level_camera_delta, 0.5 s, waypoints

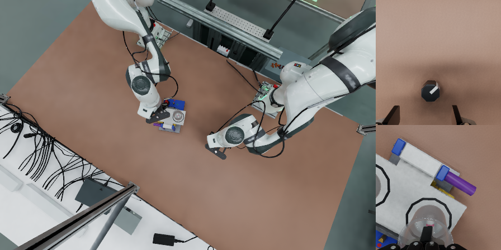R -179 817 243, -1 100 0, -94 -1 -34, 2. L 184 873 67, 1 100 0, -83 1 56, 64. Camera 971, 0 98 19, 100 1 0

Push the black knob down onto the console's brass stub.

R500484501500500500499 L500500500500500500501
